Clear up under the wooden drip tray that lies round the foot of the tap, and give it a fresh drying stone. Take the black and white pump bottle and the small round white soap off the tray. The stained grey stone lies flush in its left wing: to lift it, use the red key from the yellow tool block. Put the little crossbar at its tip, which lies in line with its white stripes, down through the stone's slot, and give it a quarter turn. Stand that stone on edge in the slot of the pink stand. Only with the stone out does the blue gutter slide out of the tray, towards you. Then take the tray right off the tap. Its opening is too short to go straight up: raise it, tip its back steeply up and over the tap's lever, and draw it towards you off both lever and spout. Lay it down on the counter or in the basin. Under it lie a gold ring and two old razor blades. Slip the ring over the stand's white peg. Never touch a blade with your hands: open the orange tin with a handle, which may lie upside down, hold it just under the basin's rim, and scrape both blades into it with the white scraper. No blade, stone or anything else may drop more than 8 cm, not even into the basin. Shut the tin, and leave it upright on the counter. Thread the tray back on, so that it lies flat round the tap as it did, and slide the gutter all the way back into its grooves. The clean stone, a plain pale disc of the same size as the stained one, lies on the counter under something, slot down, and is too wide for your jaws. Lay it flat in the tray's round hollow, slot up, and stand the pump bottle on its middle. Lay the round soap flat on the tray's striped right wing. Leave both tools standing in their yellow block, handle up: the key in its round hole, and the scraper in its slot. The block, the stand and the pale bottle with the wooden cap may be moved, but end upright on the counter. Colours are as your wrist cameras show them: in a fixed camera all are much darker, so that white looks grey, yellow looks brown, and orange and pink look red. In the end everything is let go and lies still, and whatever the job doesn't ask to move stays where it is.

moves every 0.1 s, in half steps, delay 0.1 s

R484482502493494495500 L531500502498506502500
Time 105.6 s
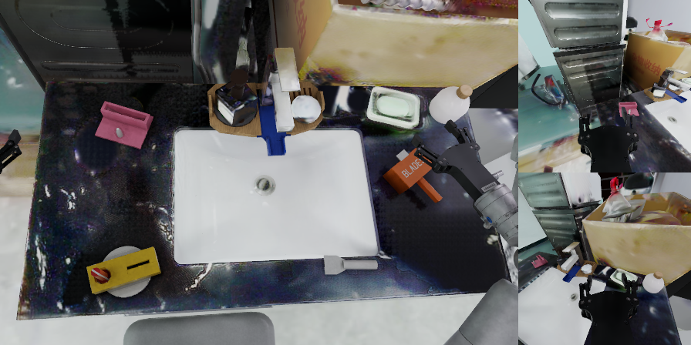C569 R600662331458524587590502543071e593681213 L415660322522523595597501477071e421688197

R467464506488486487500 L559502507494512503500
R461448509488482483500 L573500507494514503500
R461450509488484483500e579436518 L573498507495514505495
R463450509488484483500e581426518 L575498507495514505495
R465456507485484480500 L576496509495514505500
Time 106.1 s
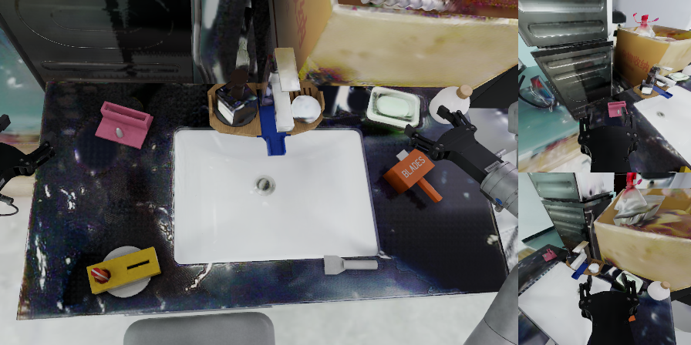C569 R590652332450539577584498555071e605671218 L433660323532529590594502466067e420687201

R465458510486484482500 L574498509494514503500
R463460513488484483500 L574498509494514503500
R466462514488484483500e554402531 L574498509495514505500
R464480521486484484500e548400530 L572502513497514504494
R473502526485486480500 L571508517497512504494
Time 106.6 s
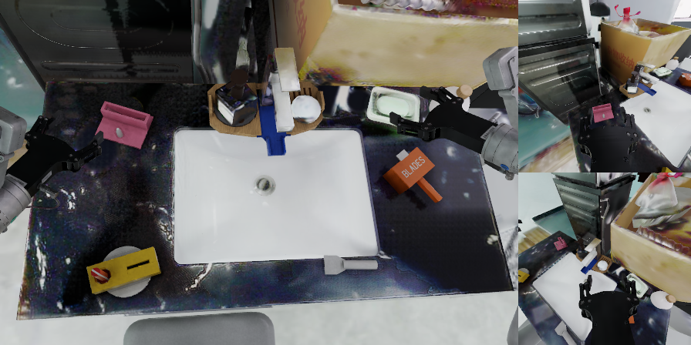C569 R579646335446556563574496568071e618653227 L451660325542534584589503454065e419687209

R467504526488486483500 L569514519494512503500
R472518530492488487500 L567516522494512503500e493492541
R474536536493490489500e497470539 L560520527494512503500e493490541
R470550534493488491500e493478539 L558526529494512503500
R487528524497494494500 L539516521496508502500
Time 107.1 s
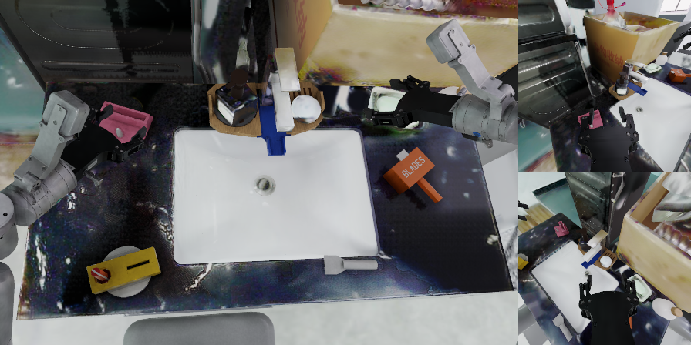C569 R572655342447568550565495576071e619642237 L468665331549540577584503445061e419686219

R483530524496494497500 L537518522496508502495
R479548529493492493500 L542526531496508502495
R470558532491490493500 L553530536496510502500
R479534523496492497500e489490528 L537520524498506500500
R478536521495492495500e489486528 L535520522498506500500
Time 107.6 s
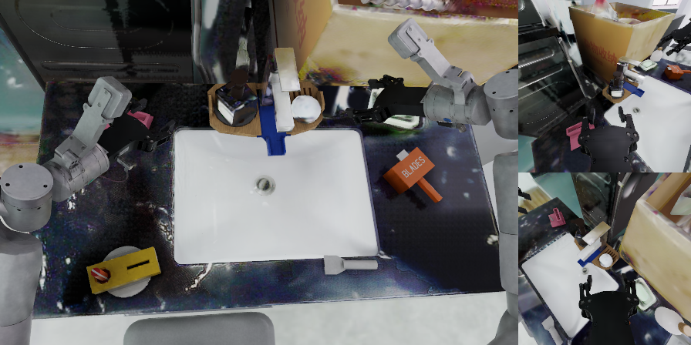C569 R566667348447573542559497581071e615642245 L478671338554542573579502439057e421684227

R485548528495494491500 L542528531496508502500e505488536
R474556532493492493500 L551530536494510503500e508484543
R477538523494492497500 L533518524496506502500
R477536523493492495500 L535518524498506502500
R477548529493492493500e469488542 L544528531496510502500
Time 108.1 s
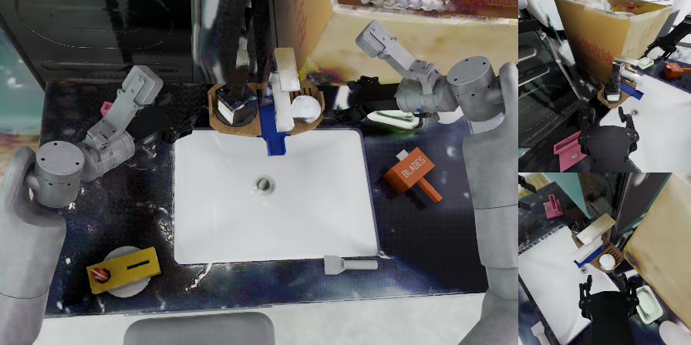C569 R563678355450579535554497584071e609641254 L487677345558546568576502435057e424682235

R469556528493490493500e465488545 L550530532496510502500
R483536524495494495500 L533518524498506502500
R484528520496496497500 L531516518496506502494
R484530518496496497500 L527516519496506502494
R482528516496494497500 L526514517498506500495
